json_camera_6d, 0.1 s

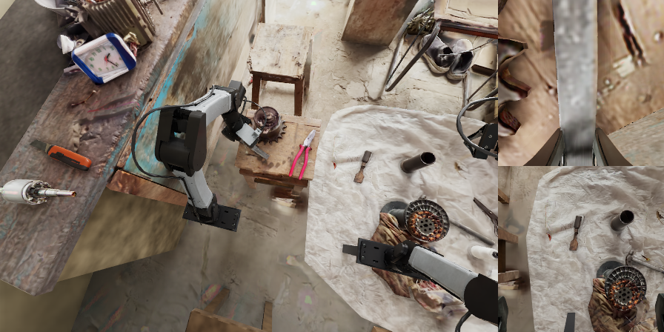R 532 -46 456, 22 -19 96, 96 18 -19, 98. L -27 -109 850, 23 41 88, -64 75 -18, 21. Camera 786, -11 -30 -95
{"right": {"position": [0.532, -0.046, 0.456], "rotation": [0.141, -0.965, -0.223, 0.965, 0.185, -0.188], "gripper": 0.098}, "left": {"position": [-0.027, -0.109, 0.850], "rotation": [0.736, 0.523, -0.431, -0.638, 0.749, -0.180], "gripper": 0.021}}

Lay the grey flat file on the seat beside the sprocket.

{"right": {"position": [0.532, -0.046, 0.456], "rotation": [0.142, -0.965, -0.223, 0.965, 0.185, -0.188], "gripper": 0.098}, "left": {"position": [-0.027, -0.109, 0.850], "rotation": [0.736, 0.523, -0.430, -0.638, 0.749, -0.180], "gripper": 0.034}}
